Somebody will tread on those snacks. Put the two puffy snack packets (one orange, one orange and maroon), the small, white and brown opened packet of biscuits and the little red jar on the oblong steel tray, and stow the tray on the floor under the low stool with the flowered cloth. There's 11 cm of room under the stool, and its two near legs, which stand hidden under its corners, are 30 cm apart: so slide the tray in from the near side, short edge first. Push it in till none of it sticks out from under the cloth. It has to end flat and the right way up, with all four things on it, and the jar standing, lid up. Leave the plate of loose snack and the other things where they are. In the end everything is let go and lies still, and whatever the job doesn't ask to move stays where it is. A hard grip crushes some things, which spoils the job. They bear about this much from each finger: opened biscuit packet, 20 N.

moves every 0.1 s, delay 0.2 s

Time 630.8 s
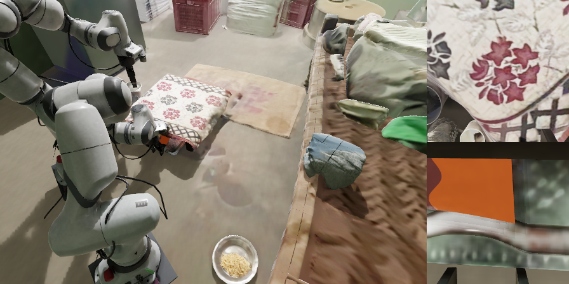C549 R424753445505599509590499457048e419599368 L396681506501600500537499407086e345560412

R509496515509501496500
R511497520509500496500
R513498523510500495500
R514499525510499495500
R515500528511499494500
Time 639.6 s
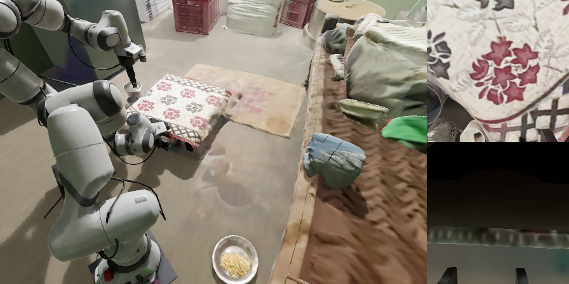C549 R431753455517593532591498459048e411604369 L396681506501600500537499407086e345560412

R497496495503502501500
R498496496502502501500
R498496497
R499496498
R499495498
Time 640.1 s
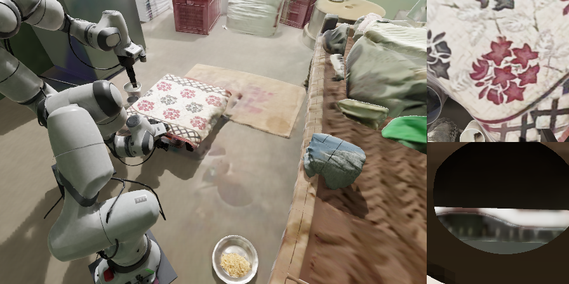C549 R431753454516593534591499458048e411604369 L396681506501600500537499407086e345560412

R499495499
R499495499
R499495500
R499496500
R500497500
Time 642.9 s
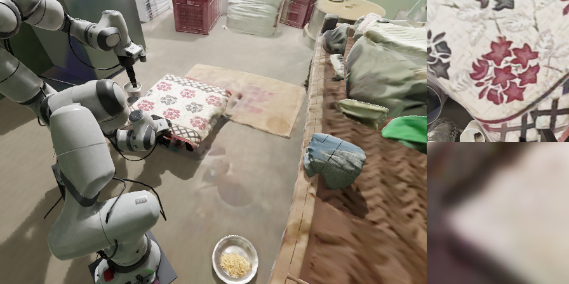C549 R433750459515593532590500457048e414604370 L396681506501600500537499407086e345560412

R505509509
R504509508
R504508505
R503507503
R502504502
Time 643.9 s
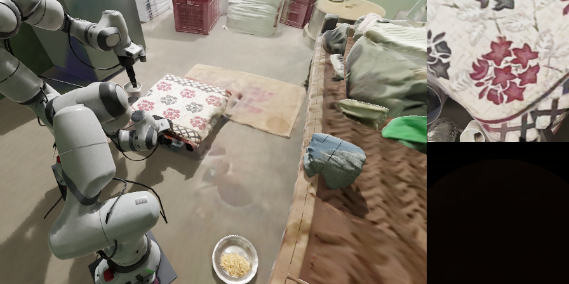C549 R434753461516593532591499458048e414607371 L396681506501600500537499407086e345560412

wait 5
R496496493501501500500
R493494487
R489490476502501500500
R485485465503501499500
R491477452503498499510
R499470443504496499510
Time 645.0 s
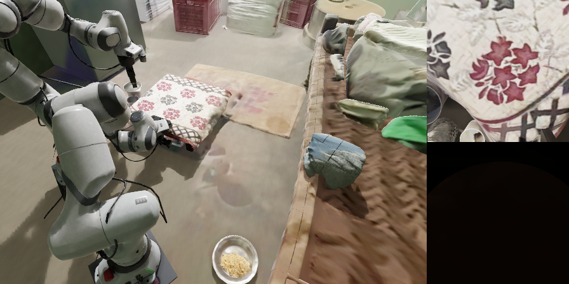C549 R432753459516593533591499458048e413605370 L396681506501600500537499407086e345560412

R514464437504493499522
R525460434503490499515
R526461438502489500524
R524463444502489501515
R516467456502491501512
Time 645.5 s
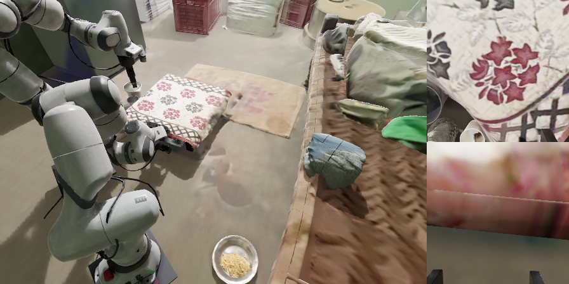C549 R436746442516591539593498464076e415597366 L396681506501600500537499407086e345560412

R510472464502492501500
R502478475501494500500
R497484483501495500500
R495487489501496500500
R495489492501497501500
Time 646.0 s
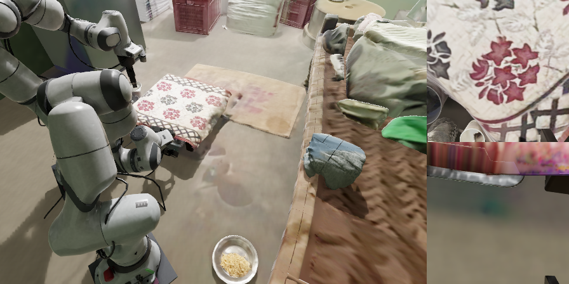C549 R442740432514590541596499471088e423589362 L396681506501600500537499407086e345560412

R497490492
R498490492
R499490493
R499492495
R499495497
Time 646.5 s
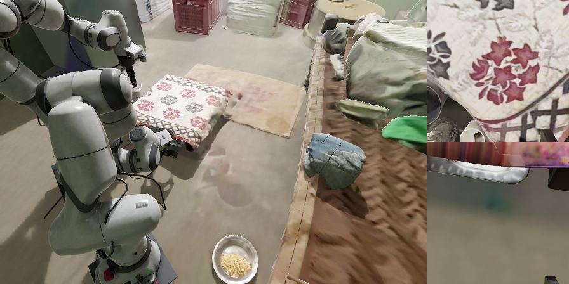C549 R441739430512590542596500473088e424587361 L396681506501600500537499407086e345560412

hold
hold
R501503501
R501503502
R501503502
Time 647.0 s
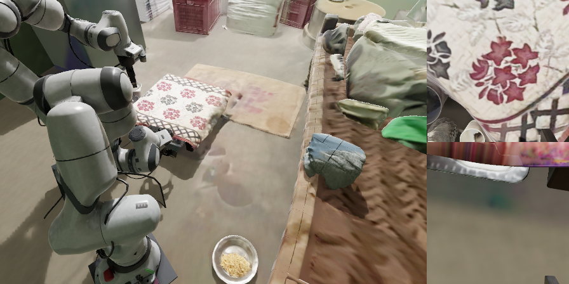C549 R441737429512590542596500473088e425586360 L396681506501600500537499407086e345560412

R501503502
R501503502
R501503502
R501503502
R501503502
R500503502
R500503502
R500502502
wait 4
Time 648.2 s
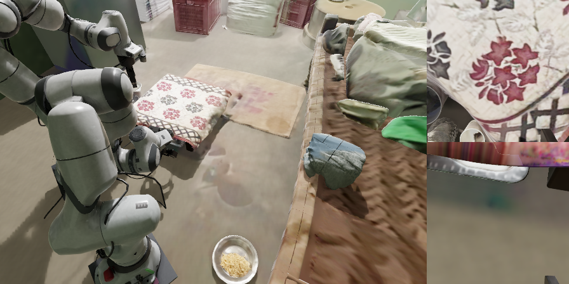C549 R441738430512590542596500473088e425586360 L396681506501600500537499407086e345560412

hold
hold
hold
hold
hold
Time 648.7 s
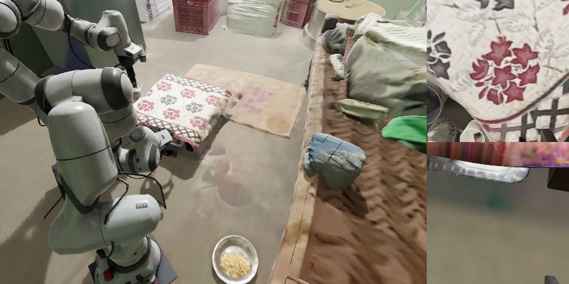C549 R441738430512590542596500473088e425586360 L396681506501600500537499407086e345560412

done
